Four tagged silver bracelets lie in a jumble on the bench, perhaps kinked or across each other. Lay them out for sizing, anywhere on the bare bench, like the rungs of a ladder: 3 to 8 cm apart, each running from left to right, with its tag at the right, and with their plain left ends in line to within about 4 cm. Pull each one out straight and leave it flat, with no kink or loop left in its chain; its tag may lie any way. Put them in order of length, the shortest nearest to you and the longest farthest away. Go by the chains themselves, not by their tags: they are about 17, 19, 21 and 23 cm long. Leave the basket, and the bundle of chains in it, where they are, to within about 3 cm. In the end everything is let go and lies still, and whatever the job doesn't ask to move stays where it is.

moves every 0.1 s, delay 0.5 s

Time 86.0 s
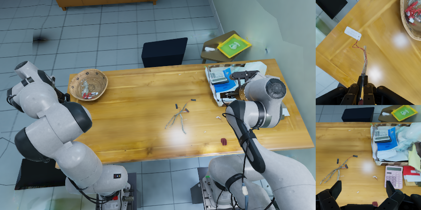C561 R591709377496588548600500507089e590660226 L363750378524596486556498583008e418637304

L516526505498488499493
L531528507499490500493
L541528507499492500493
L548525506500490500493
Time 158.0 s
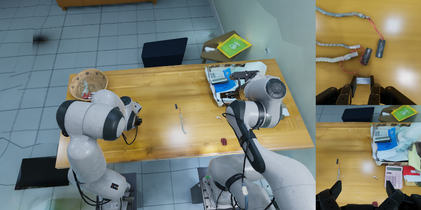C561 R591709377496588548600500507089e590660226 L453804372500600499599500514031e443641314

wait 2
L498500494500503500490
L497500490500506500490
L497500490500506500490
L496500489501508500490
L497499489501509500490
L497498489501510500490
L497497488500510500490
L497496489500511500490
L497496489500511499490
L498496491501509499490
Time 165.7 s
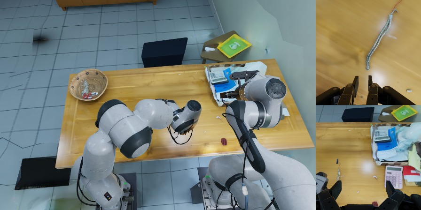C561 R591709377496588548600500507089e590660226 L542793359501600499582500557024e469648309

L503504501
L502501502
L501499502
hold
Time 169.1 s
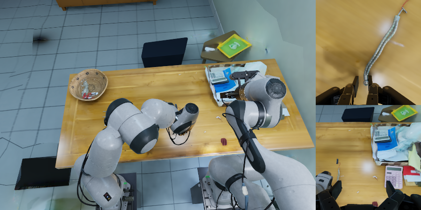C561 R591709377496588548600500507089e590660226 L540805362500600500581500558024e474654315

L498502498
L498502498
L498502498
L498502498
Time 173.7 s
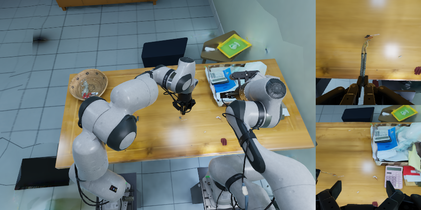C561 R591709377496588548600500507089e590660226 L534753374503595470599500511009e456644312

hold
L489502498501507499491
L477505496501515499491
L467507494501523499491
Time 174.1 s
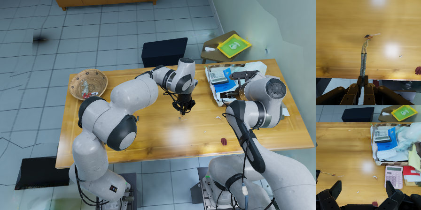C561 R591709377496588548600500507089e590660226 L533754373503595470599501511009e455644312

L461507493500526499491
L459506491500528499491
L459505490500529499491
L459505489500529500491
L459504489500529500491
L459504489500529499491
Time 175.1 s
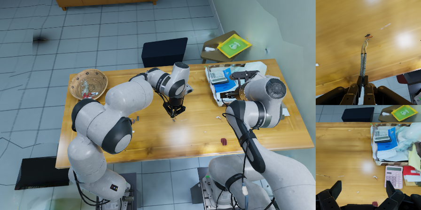C561 R591709377496588548600500507089e590660226 L516758371491595472596501470009e452641308

L461506491501529498491
L460505491501529498491
L460505492500530498491
L459506492500529498491
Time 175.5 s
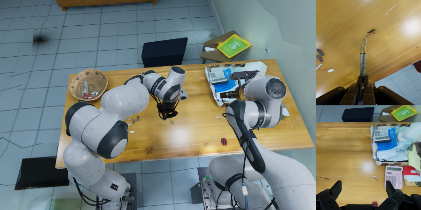C561 R591709377496588548600500507089e590660226 L504760368482595474584501445009e449638304

L458506493501529498491
L456509495501527498491
L453510496501525498491
L461508497501520499491
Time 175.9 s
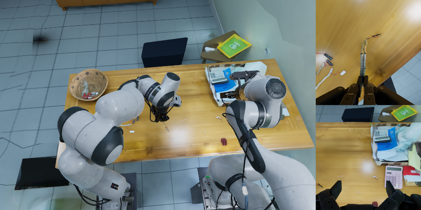C561 R591709377496588548600500507089e590660226 L493763366476595480565500424009e446636298

L461509498501518499491
L461511499501517499491
L460512500500516498491
L457514501500516498491
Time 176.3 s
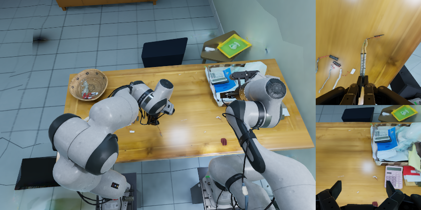C561 R591709377496588548600500507089e590660226 L480766364472595487542500409009e443634291

L456515501500516497491
L457515501501515497491
L457517501501513496491
L458519501501511495491
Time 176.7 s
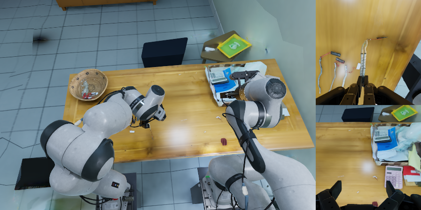C561 R591709377496588548600500507089e590660226 L468770363470595492526500403009e440633287

L460519501501510494491
L461522501501507493491
L462524501501505491491
L463526502500504491491
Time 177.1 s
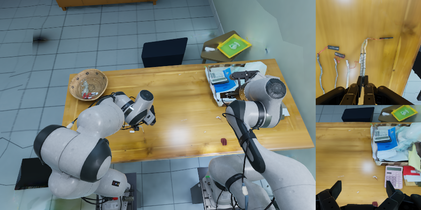C561 R591709377496588548600500507089e590660226 L457775362470595495514499401009e438632285

L463531501500503490491
L463533502499502490491
L463534503499502490491
L461534504499502490491
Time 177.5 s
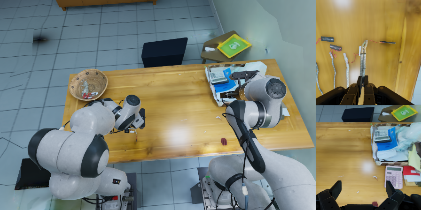C561 R591709377496588548600500507089e590660226 L443782362476597499505500400009e435632285

L460533505499501490491
L462531505499500491491
L460527504500500493491
L460523505500501495491
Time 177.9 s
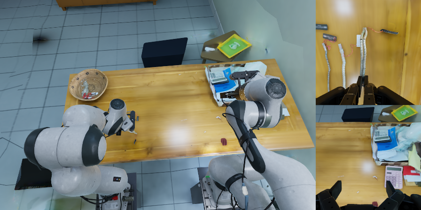C561 R591709377496588548600500507089e590660226 L432789361485599500502501400009e432633290

L463519507500501496491
L473514509500501497491
L478510510
L481508510
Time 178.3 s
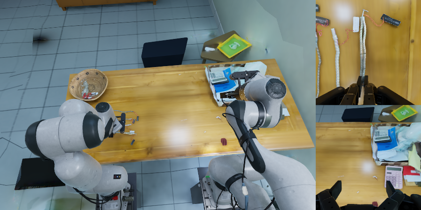C561 R591709377496588548600500507089e590660226 L422796361494600500502500400009e429635299

L482506509
L483506509
L485505508
L486505508
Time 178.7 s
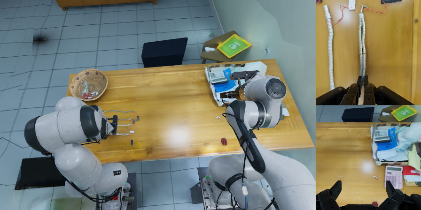C561 R591709377496588548600500507089e590660226 L411801360499600500502500400009e425637305

L487505508
L487505508
L488505508
L491505507
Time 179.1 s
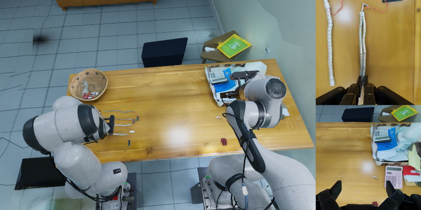C561 R591709377496588548600500507089e590660226 L406802360499600500501500400009e423638307

L494505507
L496505507
L496505507
L496505508
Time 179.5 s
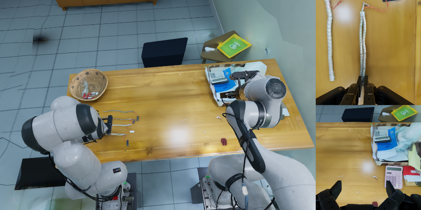C561 R591709377496588548600500507089e590660226 L403802360499600501501501400009e422638307

L497504507
L498504504
L499502502
hold
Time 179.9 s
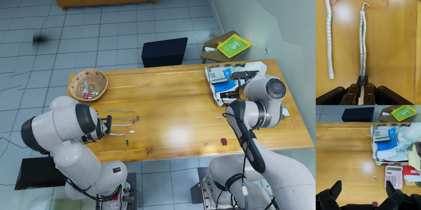C561 R591709377496588548600500507089e590660226 L402803360499600501501501400009e421638308

hold
L500498499
L500498498
L500498498
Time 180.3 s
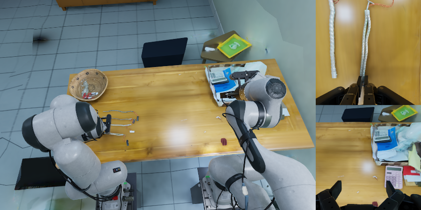C561 R591709377496588548600500507089e590660226 L401803362500600501501501400009e421639309

L501498498
L501498499
L501498499
L501498499
L501498499499500500515
L501498498499500500515
L501498499500500500514
L500498500500500500505
L500487500
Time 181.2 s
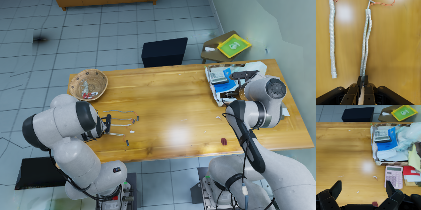C561 R591709377496588548600500507089e590660226 L401804362500600500501500400009e420640310

L500476499
L497463500
L495454500
L491447499
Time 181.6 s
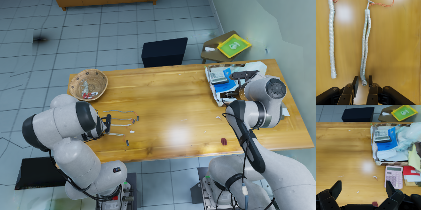C561 R591709377496588548600500507089e590660226 L401804362500600500501500400024e421639309

L488443497
L484441495
L481439495
L485456496
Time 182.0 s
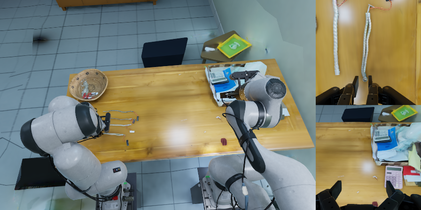C561 R591709377496588548600500507089e590660226 L401798362500600499501499400024e423637304

L489473498
L493490499
L495500499
L496505499
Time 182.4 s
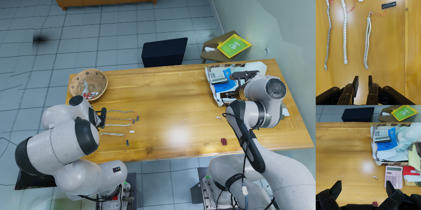C561 R591709377496588548600500507089e590660226 L398783363501600499501499400024e428633288

L497505500
L497505500
L498503501
L498502503
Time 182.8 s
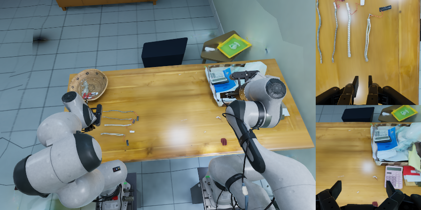C561 R591709377496588548600500507089e590660226 L396772362500600500502500400024e431632277

L499500504
L499499504
L499499504
L499499503
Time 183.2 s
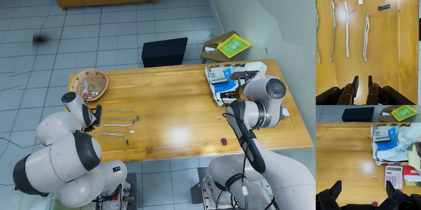C561 R591709377496588548600500507089e590660226 L395773361501600499501499400024e431632277

L500499502
hold
hold
hold
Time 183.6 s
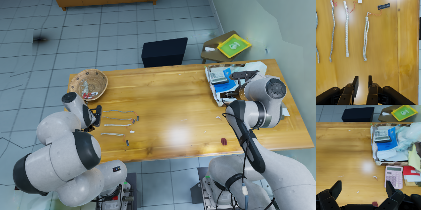C561 R591709377496588548600500507089e590660226 L395774361500600499501499400024e431632278

hold
hold
hold
hold
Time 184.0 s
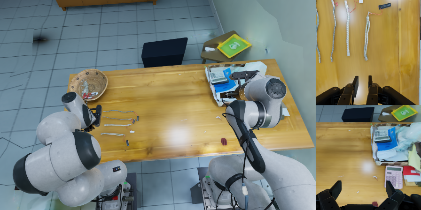C561 R591709377496588548600500507089e590660226 L395774362500600500501500400024e431632278

hold
hold
hold
hold
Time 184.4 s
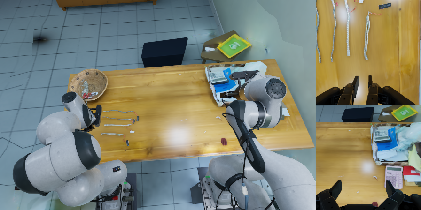C561 R591709377496588548600500507089e590660226 L395774362500600500501500400024e431632278

hold
hold
hold
hold
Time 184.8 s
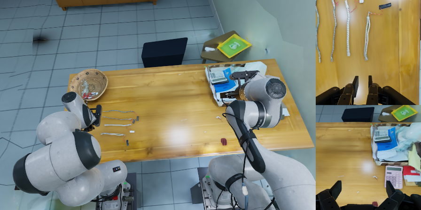C561 R591709377496588548600500507089e590660226 L395774362500600500501500400024e431632278

done
